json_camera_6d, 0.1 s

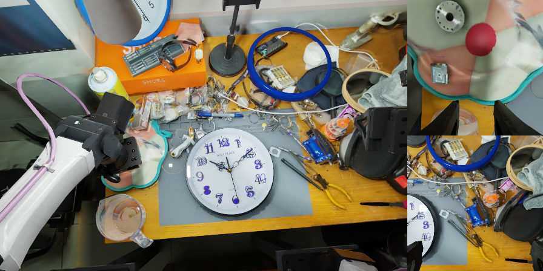R 318 -26 475, -4 -22 97, 100 -6 3, 90. L -194 69 680, -2 27 96, 95 -29 10, 29. Camera 760, 0 -28 -96
{"right": {"position": [0.318, -0.026, 0.475], "rotation": [-0.052, -0.973, -0.223, 0.998, -0.060, 0.030], "gripper": 0.090}, "left": {"position": [-0.194, 0.069, 0.680], "rotation": [-0.308, -0.918, 0.251, 0.951, -0.292, 0.099], "gripper": 0.029}}

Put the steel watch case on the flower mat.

{"right": {"position": [0.318, -0.026, 0.475], "rotation": [-0.052, -0.973, -0.223, 0.998, -0.060, 0.030], "gripper": 0.090}, "left": {"position": [-0.154, 0.047, 0.681], "rotation": [-0.332, -0.906, 0.261, 0.943, -0.317, 0.100], "gripper": 0.024}}
